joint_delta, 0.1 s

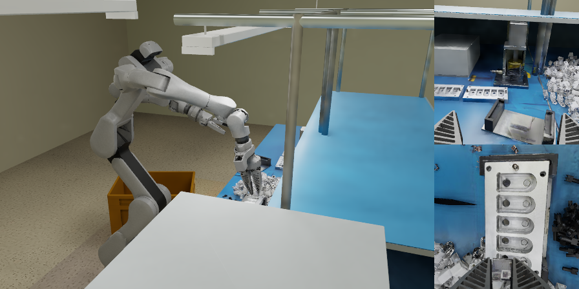R joints 54 -41 -127 -85 -140 32 -41, 628 -213 92, 22 11 -97, -97 5 -22, 23. L joints 127 -15 -6 -163 2 16 -17, 337 260 199, 93 0 -36, 1 -100 2, 119. Camera 993 -1658 848, -33 88 -34, 94 35 0

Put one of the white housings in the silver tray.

R497502500500502501505493
